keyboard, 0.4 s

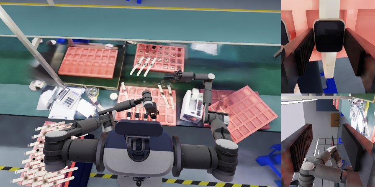R 184 980 672, -100 0 1, 0 100 1, 39. L 102 1231 451, 20 97 -11, 97 -21 -10, 36. Camera 1280, 0 88 48, 100 0 0

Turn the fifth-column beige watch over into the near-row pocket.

L> f1 z21
